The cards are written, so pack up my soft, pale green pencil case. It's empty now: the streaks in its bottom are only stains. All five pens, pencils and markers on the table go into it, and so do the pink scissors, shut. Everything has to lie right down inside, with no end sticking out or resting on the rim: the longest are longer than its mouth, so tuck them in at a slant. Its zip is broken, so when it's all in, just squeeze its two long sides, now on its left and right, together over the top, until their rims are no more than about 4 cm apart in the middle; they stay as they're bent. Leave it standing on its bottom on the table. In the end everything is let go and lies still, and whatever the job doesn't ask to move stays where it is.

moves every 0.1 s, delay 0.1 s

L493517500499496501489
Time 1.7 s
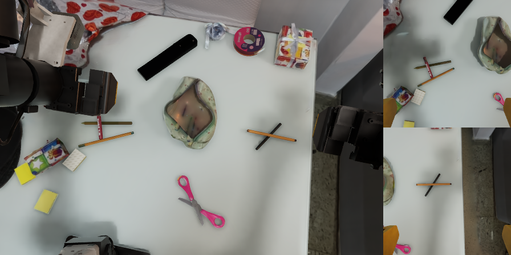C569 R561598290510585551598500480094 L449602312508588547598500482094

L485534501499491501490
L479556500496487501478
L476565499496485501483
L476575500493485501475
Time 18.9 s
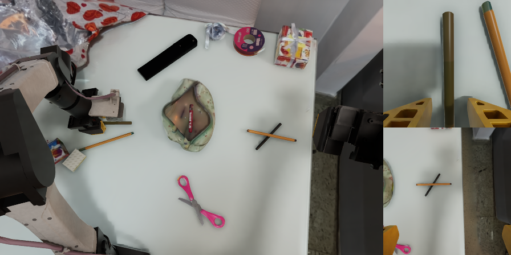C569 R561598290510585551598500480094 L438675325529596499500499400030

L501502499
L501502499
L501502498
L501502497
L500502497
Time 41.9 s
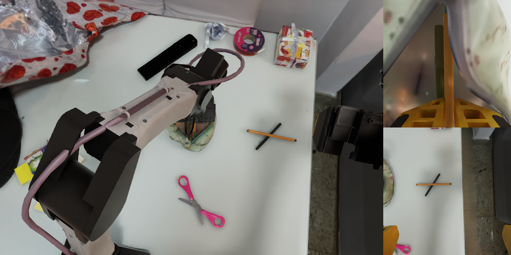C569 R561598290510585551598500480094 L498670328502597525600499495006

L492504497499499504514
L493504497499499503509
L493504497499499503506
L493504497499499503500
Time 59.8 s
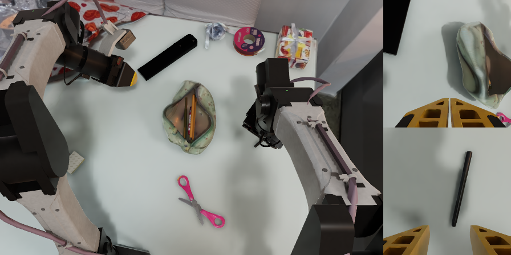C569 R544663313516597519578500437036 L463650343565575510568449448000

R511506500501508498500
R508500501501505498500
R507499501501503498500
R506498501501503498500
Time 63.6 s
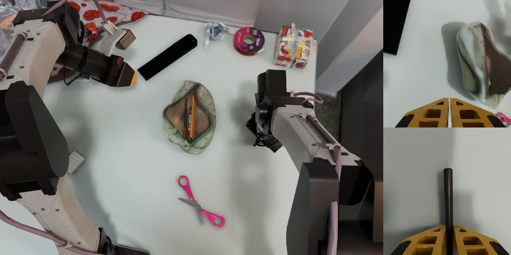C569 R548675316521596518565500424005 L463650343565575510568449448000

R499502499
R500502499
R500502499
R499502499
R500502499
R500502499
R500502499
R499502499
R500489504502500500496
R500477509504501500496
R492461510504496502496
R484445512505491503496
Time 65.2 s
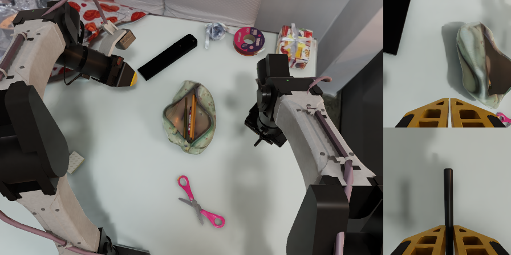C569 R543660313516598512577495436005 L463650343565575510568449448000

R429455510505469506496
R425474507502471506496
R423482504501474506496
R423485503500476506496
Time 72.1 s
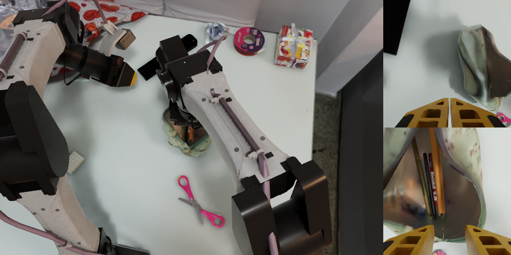C569 R499652315507599513599495487032 L463650343565575510568449448000

R498481455507521504528
R500486454506523503520
R502488453505523502528
R503489452505524502520
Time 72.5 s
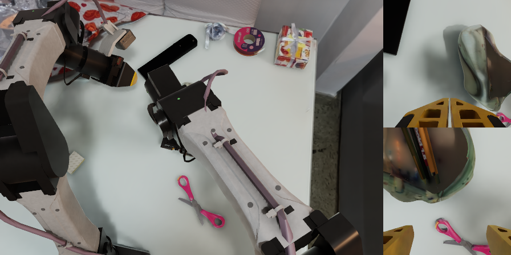C569 R499650298509599513595495470071 L463650343565575510568449448000

R503498450505527503518
R501506450507530504510
R500518451506533504505
R499526455506535505500
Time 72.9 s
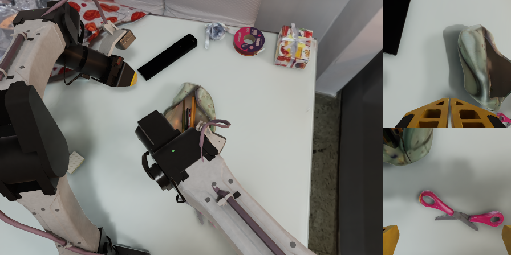C569 R499653279512599511586495450093 L463650343565575510568449448000

R498523465503530504500
R495516473500524504500
R493503487501516505500
R494498495502510505500
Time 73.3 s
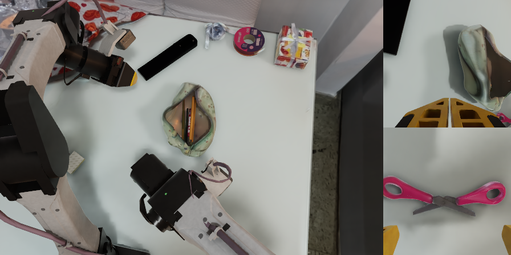C569 R499663267515599508571495430093 L463650343565575510568449448000

R495495499502506504500
R496494500502503504500
R496494500502502504500
R496494501502501503500
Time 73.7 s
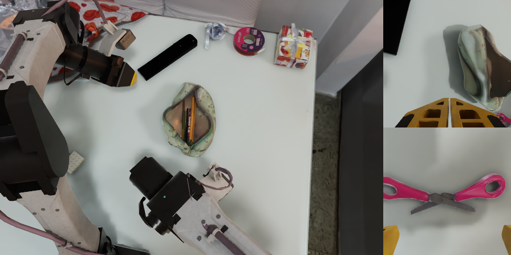C569 R499663266514599507567495426093 L463650343565575510568449448000

R496495501502501503500
R497496501
R498497501
R499498501
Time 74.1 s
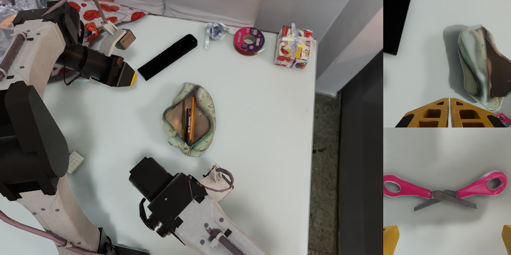C569 R498662266512599508566498425093 L463650343565575510568449448000

hold
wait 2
R502512503499499499500
R504522505498499498500
R507525502496499496500
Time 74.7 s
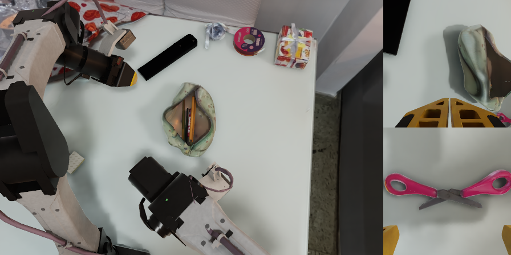C569 R497663267510599510566501425093 L463650343565575510568449448000

R509527499495498494500
R508525501496499496500
R508524501497499496500
R509518499496499496500
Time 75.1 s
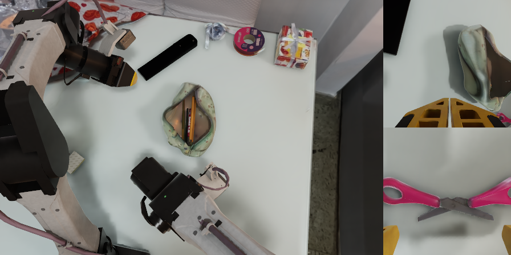C569 R497669268510599509567500426093 L463650343565575510568449448000

R509516498496499496500
R508515499497499497500
R508517498497499496500
R508517497497500496500
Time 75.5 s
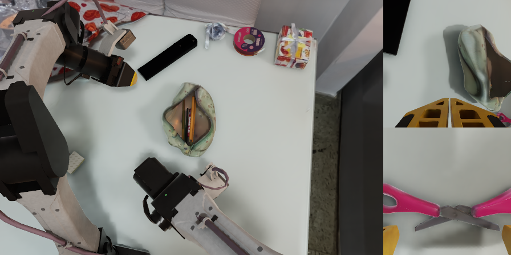C569 R497673268511599509567500426093 L463650343565575510568449448000

R508514497497500496500
R505509497498500498500
R502506497500500499500
R502505497
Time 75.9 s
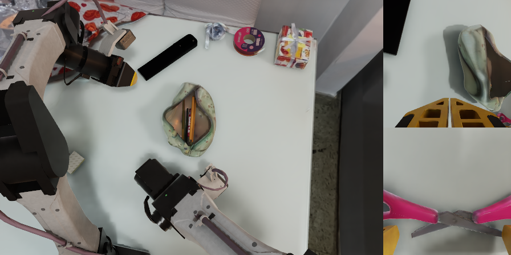C569 R497675268511599509568499426093 L463650343565575510568449448000

R503504497
R503504497
R504504497
R504504498
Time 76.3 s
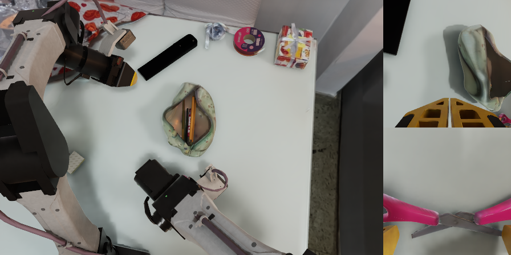C569 R497675268510599509567500426093 L463650343565575510568449448000

R504504498
R504504498
R504504498
R504503498
R505501497
R506498497
R506499497
R505501498
R504502498
R504503499
R504503498
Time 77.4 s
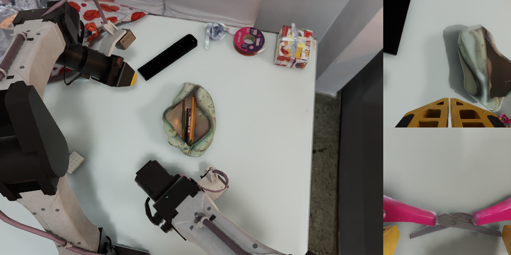C569 R498675268511599509567499426093 L463650343565575510568449448000

R503501500
R502501501
R502501501
R502501501
R502501501
R502501500
R502501501
R505500502
R507500504
R507499505
R506499504
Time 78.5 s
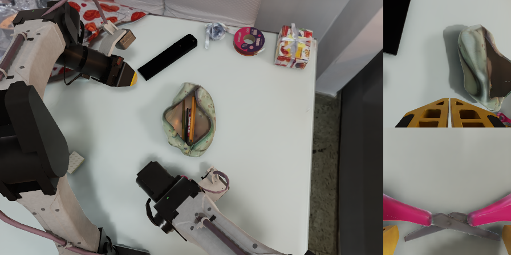C569 R498675267511599509567499426094 L463650343565575510568449448000

R505499503
R505499503
R505499503
R504499502
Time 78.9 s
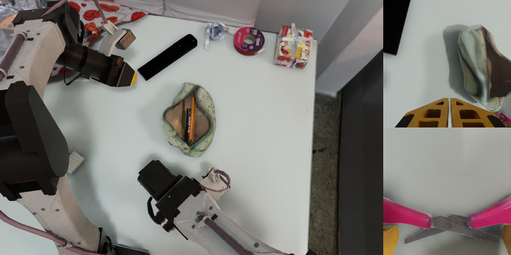C569 R499675268511599509567499426094 L463650343565575510568449448000

R502499502
R501500502
R501500502
hold
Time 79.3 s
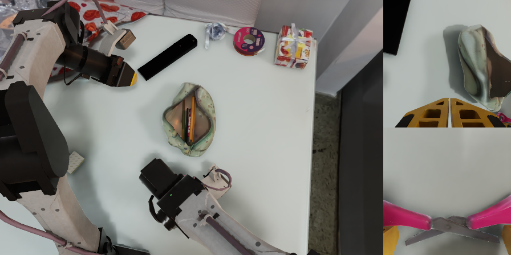C569 R499675268511599509568499426094 L463650343565575510568449448000

hold
hold
hold
hold
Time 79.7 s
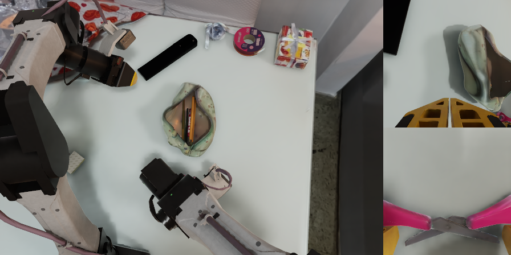C569 R500675268512599509568499426094 L463650343565575510568449448000

hold
hold
R499500499500500501463
R499500499500500501463
R499500498499500501482
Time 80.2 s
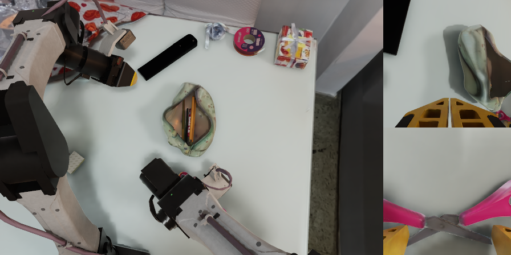C569 R500675269512599509567499426066 L463650343565575510568449448000

R498499499
R498499500
R498499500
R498499500
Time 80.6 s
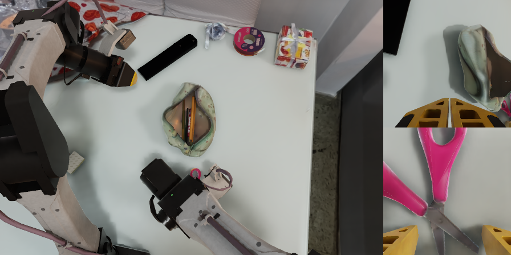C569 R500676268512599509567499426057 L463650343565575510568449448000

R498499500
R498499500
R498499500
R498499500
R498499500
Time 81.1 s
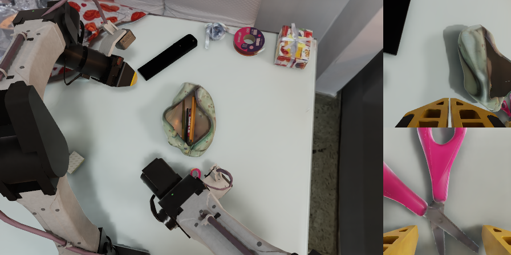C569 R500676268511599509567499426057 L463650343565575510568449448000

hold
hold
hold
hold
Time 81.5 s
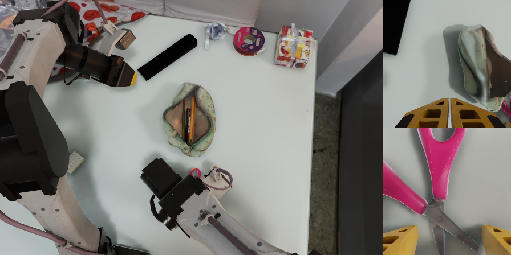C569 R499676268511599508567499426057 L463650343565575510568449448000

R500499503501493500500
R501499504501487500500
R503499505501482499500
R504500505500480499500
R506501504500478498495
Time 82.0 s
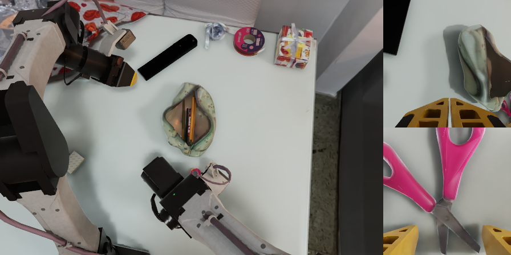C569 R499675269509599510576500435057 L463650343565575510568449448000

R506503504500478498495
R507503504500477499494
R507504503499477498500
R506504501499483498500
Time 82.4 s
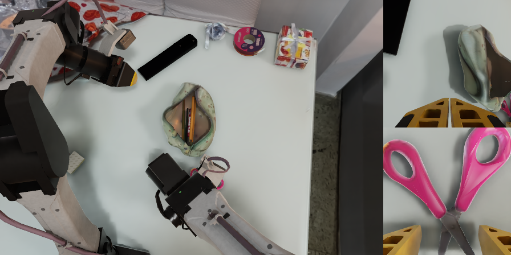C569 R500675272506599513588501452050 L463650343565575510568449448000

R504504499499489499500
R504504498499495499500
R504503498
R503503498
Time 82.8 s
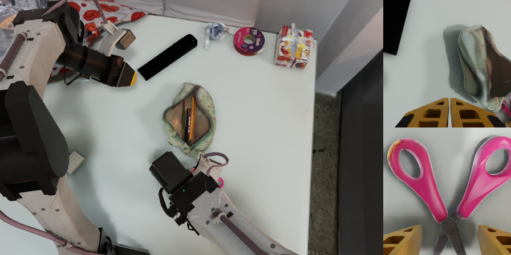C569 R500675272505599513593500462049 L463650343565575510568449448000

R503503498
R503502498
R502501499
hold
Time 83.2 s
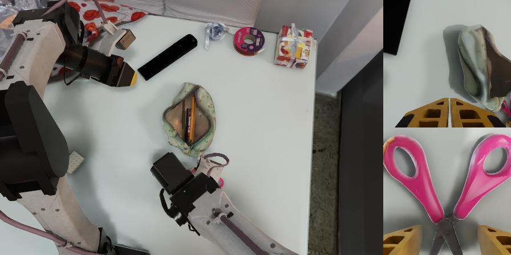C569 R501676272506599512593499463049 L463650343565575510568449448000

hold
hold
R500500500500500500460
R500500500500500500460
R500500500500500500474
